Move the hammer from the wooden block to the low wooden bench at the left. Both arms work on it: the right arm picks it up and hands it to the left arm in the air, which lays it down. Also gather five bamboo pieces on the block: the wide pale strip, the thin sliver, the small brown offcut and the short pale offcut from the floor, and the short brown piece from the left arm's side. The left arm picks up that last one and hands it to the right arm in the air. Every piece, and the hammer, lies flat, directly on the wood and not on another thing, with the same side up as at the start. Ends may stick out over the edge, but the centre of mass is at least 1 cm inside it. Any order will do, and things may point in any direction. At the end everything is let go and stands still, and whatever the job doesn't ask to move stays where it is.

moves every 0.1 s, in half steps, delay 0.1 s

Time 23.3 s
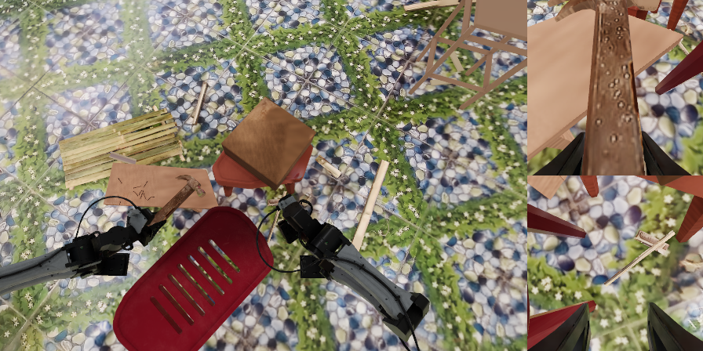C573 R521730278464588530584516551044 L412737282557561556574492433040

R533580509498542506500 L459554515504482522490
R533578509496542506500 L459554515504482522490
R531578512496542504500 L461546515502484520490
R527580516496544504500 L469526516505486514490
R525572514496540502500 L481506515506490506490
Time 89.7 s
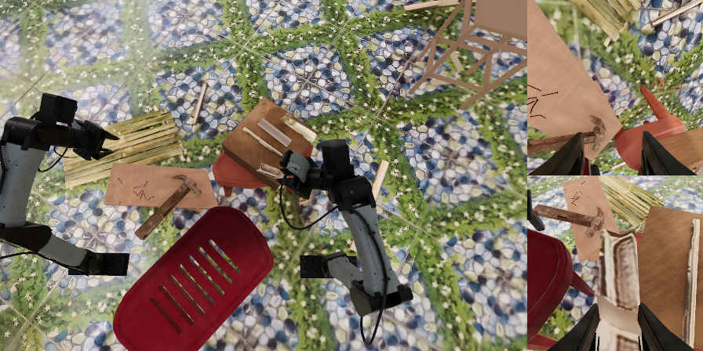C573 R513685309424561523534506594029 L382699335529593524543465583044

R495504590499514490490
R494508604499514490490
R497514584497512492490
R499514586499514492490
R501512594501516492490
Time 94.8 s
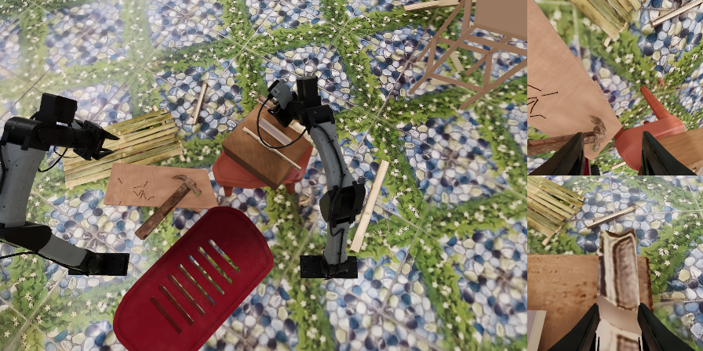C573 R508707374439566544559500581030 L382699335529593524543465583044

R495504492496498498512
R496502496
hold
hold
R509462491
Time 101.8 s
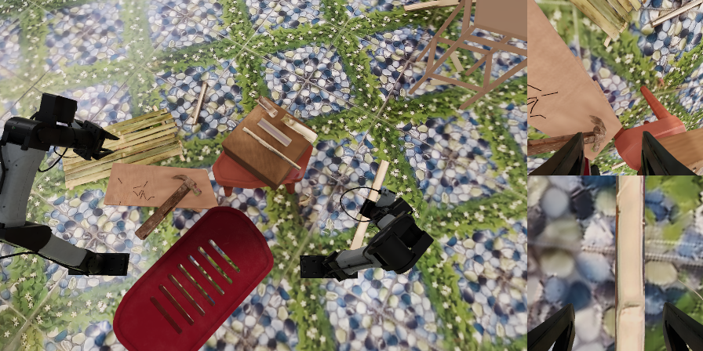C573 R617777300516589544592502461067 L382699335529593524543465583044

R520500496502502494500
R518500497
R520498500502502494500
R520498500502502494500
R514500499
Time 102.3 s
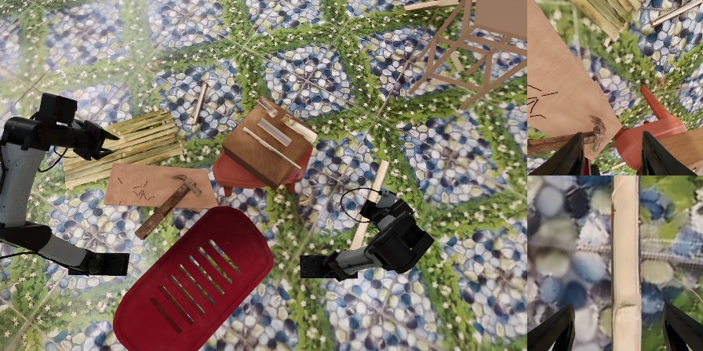C573 R618778299518588544592501460067 L382699335529593524543465583044

R510498501
R506498500
R504498500
R504498502
R504498502
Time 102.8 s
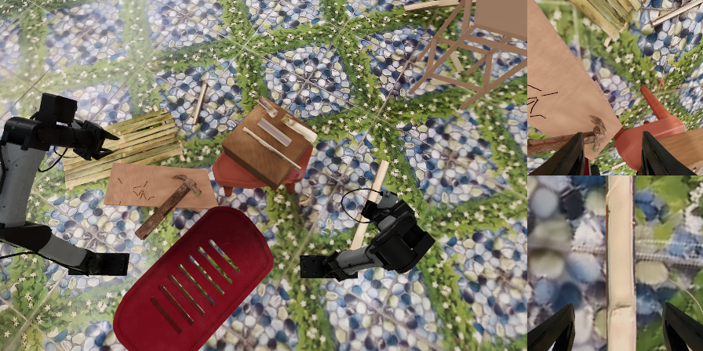C573 R619778299519588544592501460067 L382699335529593524543465583044

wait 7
R509526515
R518550526
R514564525
R508558521
R506546521
R502536520
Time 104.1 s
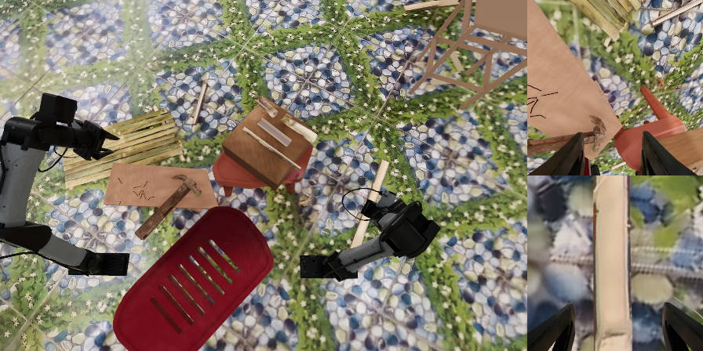C573 R624789302520588544592500460067 L382699335529593524543465583044

R499530518
R497522516
R497518514
R497516512
R495516512
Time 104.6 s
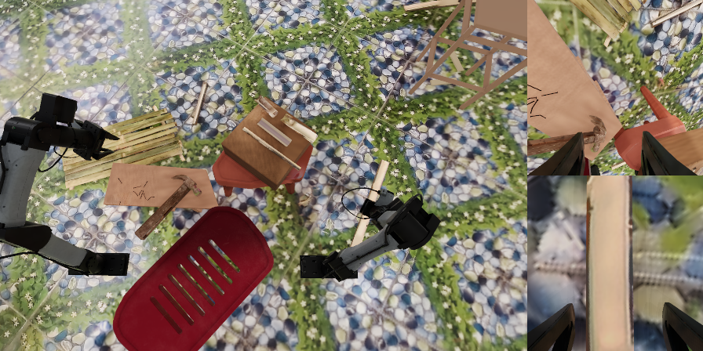C573 R625794304520588544592499460067 L382699335529593524543465583044

R495518512
R495518512
R495514512
R493508509
R493502509
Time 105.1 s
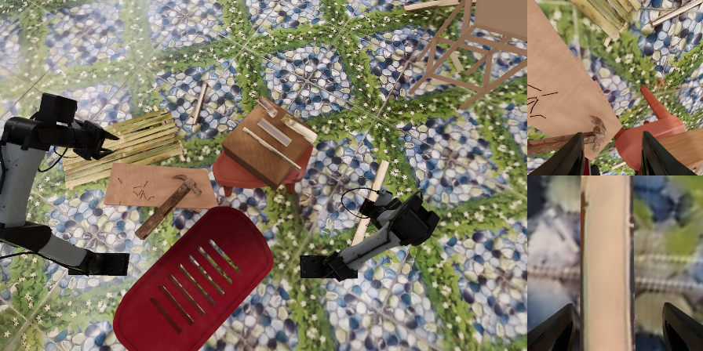C573 R625797305520588544592499460067 L382699335529593524543465583044

R493500509
R493500509
R493500508502502502489
R494500506502502502489
R496502502500502502494
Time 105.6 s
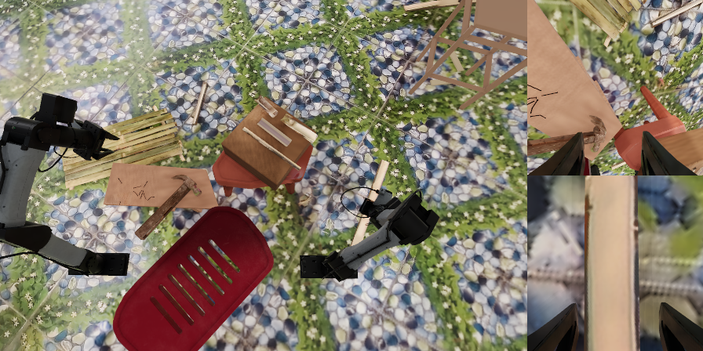C573 R624797306520587544592500460057 L382699335529593524543465583044

R496502502
hold
hold
R500502498500500500460
R498502498500500500460
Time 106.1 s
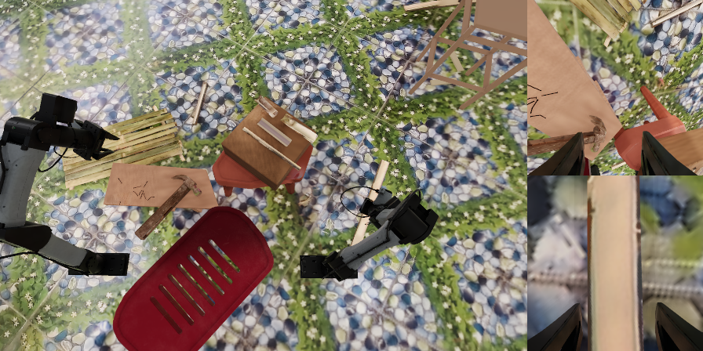C573 R624797306519587545591501460039 L382699335529593524543465583044

R498500498500500500462
R500500498500500500462
R500500498500500500462
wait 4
R498474494
R497448492
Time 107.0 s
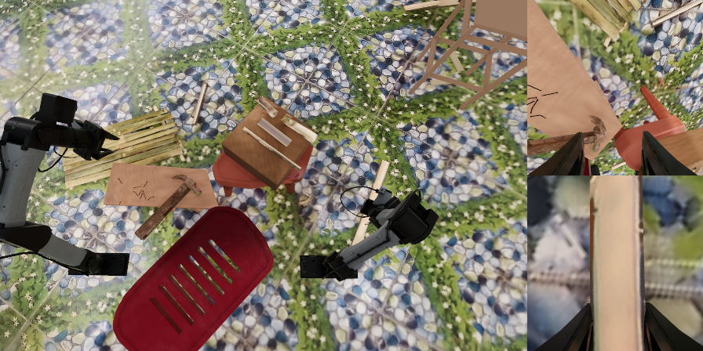C573 R624797306519588545591501460039 L382699335529593524543465583044

R489406491
R490372497504496496490
R482352525509490493490
R468352546513482491490
R447362558515476493490
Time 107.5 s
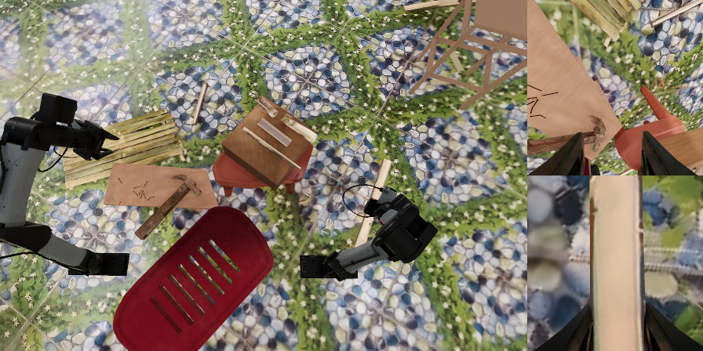C573 R618777305514590542593502463039 L382699335529593524543465583044

R443366564514476495490
R442360570518476495490
R444352574523476494490
R440348572525478494490
R435350567524478496490
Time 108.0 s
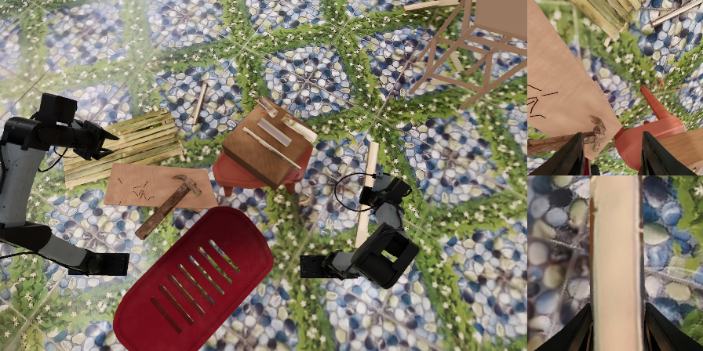C573 R604755313507589545598503480039 L382699335529593524543465583045

R429352563524478498490
R427352558524478498490
R421350554524476498490
R418350550524476498490
R412350545524476500490
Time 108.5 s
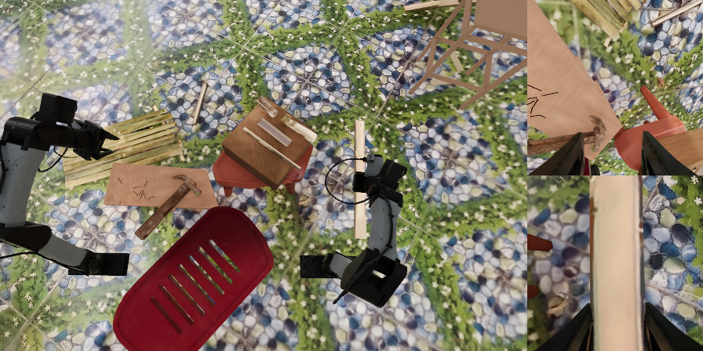C573 R590734322500586551600503495039 L382699335529593524543465583045

R411354539522476500490
R405358533522476500490
R401360528522476500490
R396366522522476502490
R394370518520476502490
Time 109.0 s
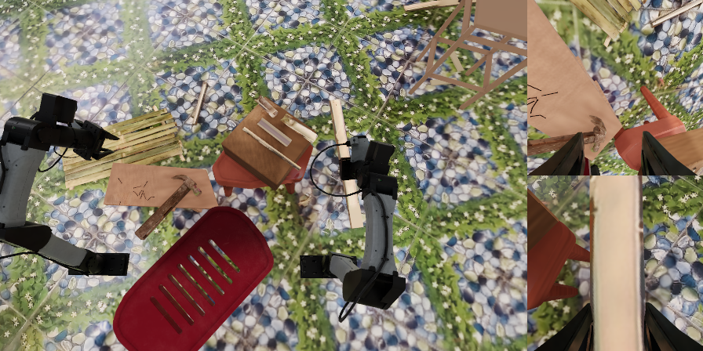C573 R567709329488582556598503517039 L382699335529593524543465583045

R405392511516478501490
R417412507512482501490
R425434504508484501490
R446452504506490500490
R444452502508488501490
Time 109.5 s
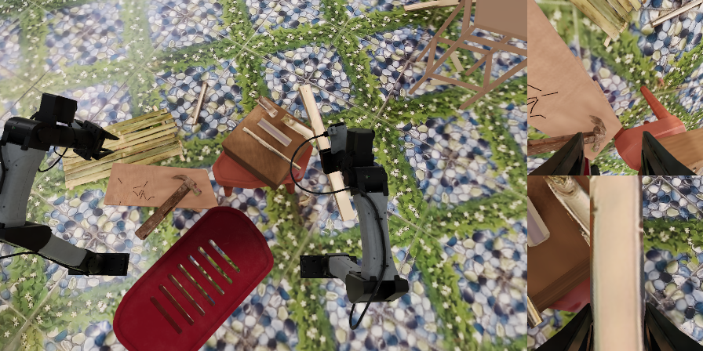C573 R548695330478579557594502533039 L382699335529593524543465583045

R436450497506486500490
R422444496506480500490
R442452497508486503490
R440456497506486502490
R432460493504484500490
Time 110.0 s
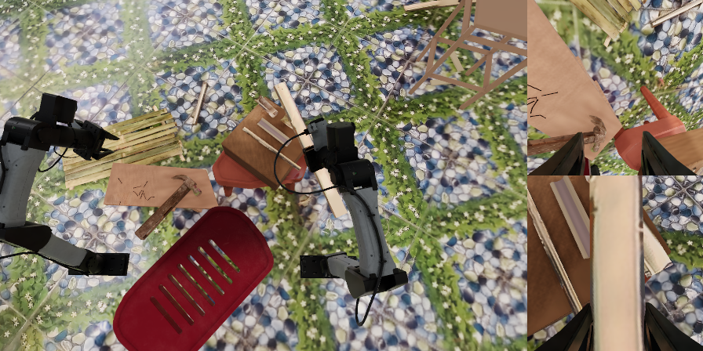C573 R536689330472580553590502544039 L382699335529593524543465583045

R416456493504478500490
R438462495506484502490
R440468495506484502490
R432472495504482500490
R414474493502476500490
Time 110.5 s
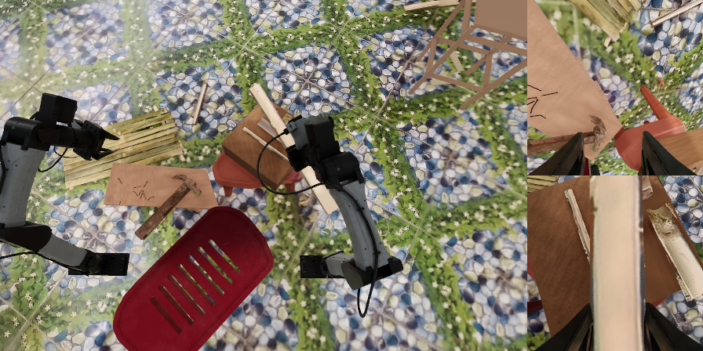C573 R520686329466581548582501557039 L382699335529593524543465583045

R434478495502482500490
R440490497502482498490
R436496499500478496490
R426502500498474496490
R440502501500478496490
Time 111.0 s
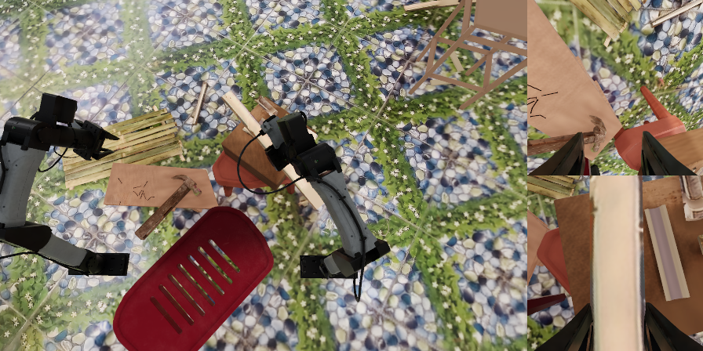C573 R505689329462584539574502567039 L382699335529593524543465583045

R454506500500480496490
R464504499502482496490
R468504499502482496490
R472504500502484498490
R476500498502486498490
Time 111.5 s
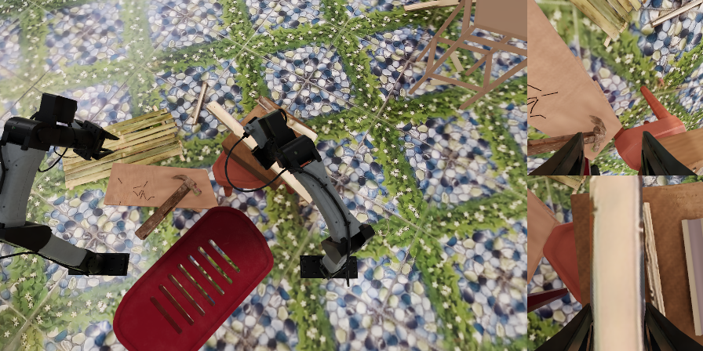C573 R498695330463587533568501574039 L382699335529593524543465583045

R478494498502488500490
R480490496502488500490
R480492496502488502490
R480492496502488502490
R478492496502488502490
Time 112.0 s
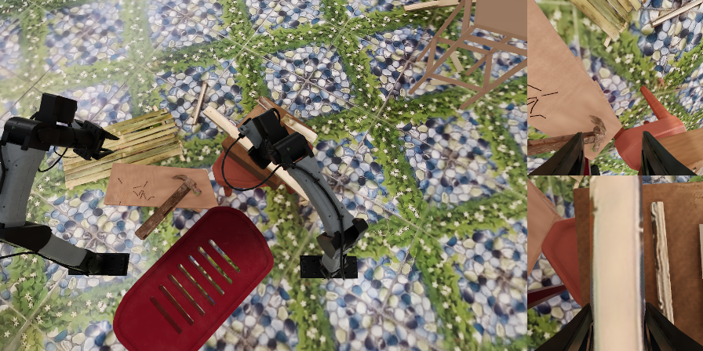C573 R496698331465589530565501576039 L382699335529593524543465583045

R480488494504488502490
R487484493504490504490
R489480493504492504490
R491480493504492504490
R490480495504494504490
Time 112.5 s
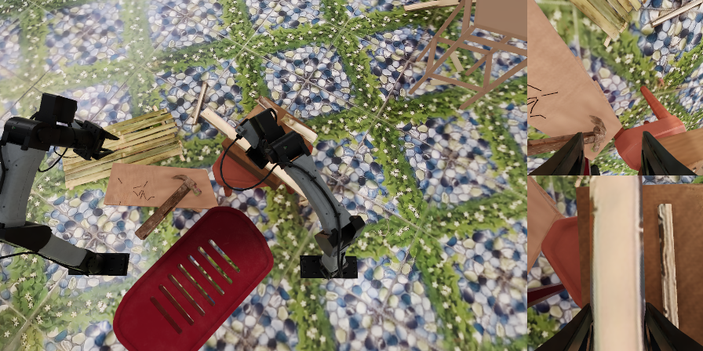C573 R495699331465589529564500577039 L382699335529593524543465583045

R490480495504494504490
R491484493502494504490
R494490494
R496494496
R498496500
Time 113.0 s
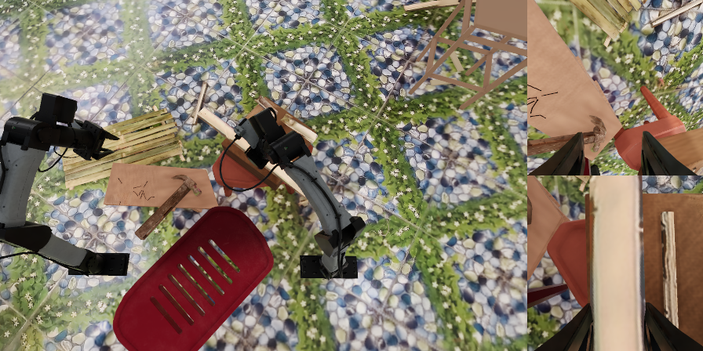C573 R494697330462588529561500579039 L382699335529593524543465583045

hold
hold
hold
hold
hold
hold
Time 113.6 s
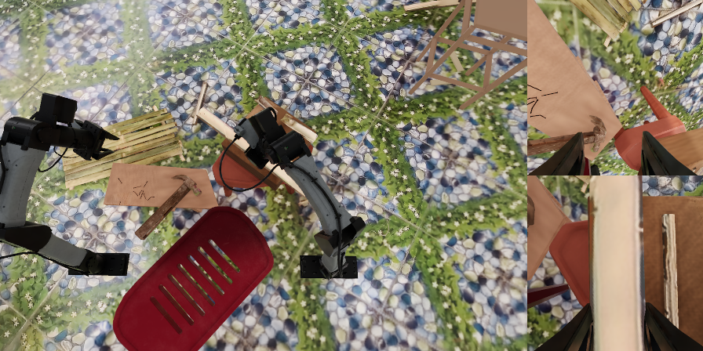C573 R493697330462588528561501579039 L382699335529593524543465583045

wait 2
R500528500
R498554502
R502572496
R509558487
R509520485
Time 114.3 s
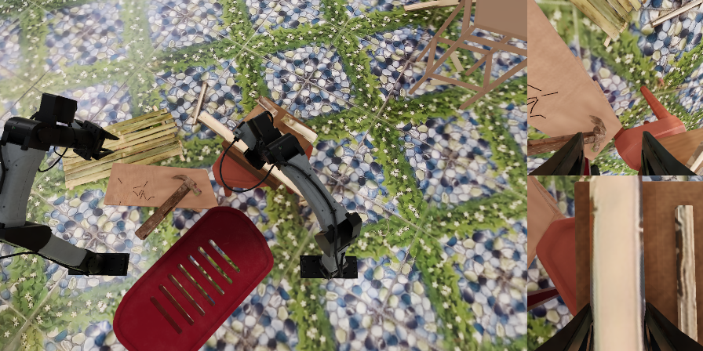C573 R492707332462588528561501579039 L382699335529593524543465583045

R511508483
R509508485
R509506487
R509506487
R509506487
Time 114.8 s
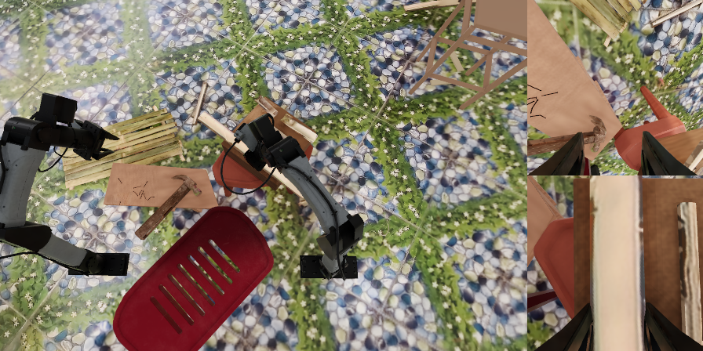C573 R492707332461588529561500579039 L382699335529593524543465583045

R507506489498500500514
R505506492498500500514
R504506494498502498512
R504504500
R504504500
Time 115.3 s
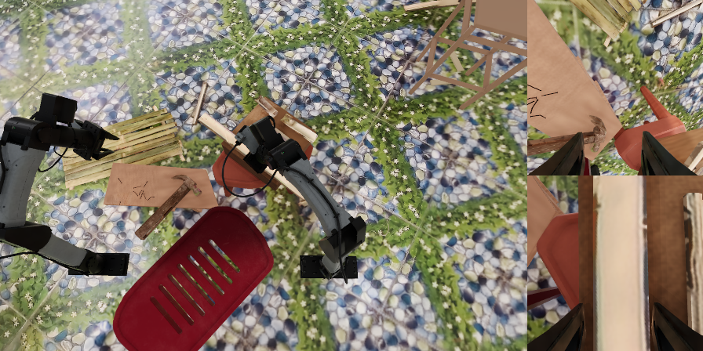C573 R493708330461588529561501580052 L382699335529593524543465583045

R504504500
R508476497
R510448495
R515412493
R510384505511500507500
R516386505511500507500
R520400502509502507500
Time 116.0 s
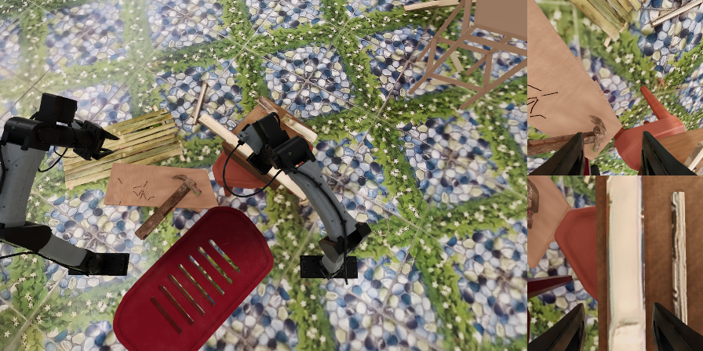C573 R497692324463589527561502579052 L382699335529593524543465583045

R511438511508500505500
R505470518508500505500
R498494520
R498502520
R498502520
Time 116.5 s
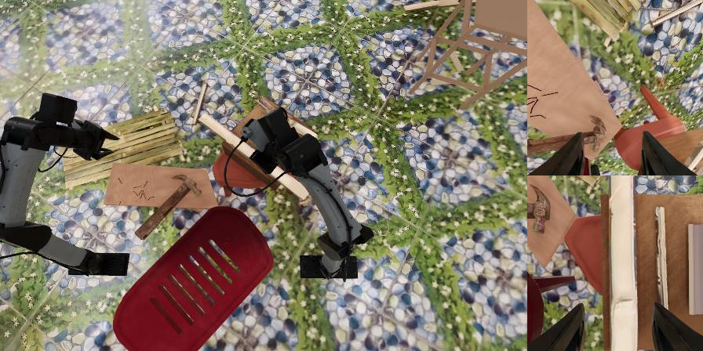C573 R499684323461587529561500579052 L382699335529593524543465583045

R498502520
R497498516
R495494510
R496490504
R498494500
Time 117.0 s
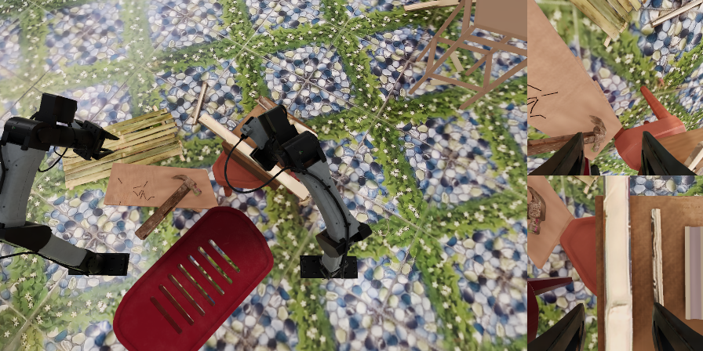C573 R499684325461587530561500579052 L382699335529593524543465583045

hold
hold
hold
hold
hold
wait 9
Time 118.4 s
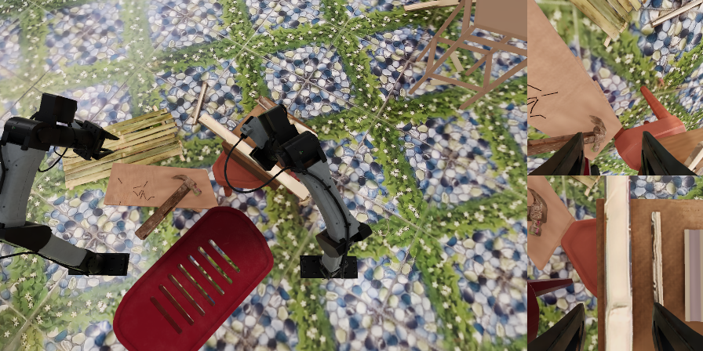C573 R498684325461587530561500580052 L382699335529593524543465583045

done
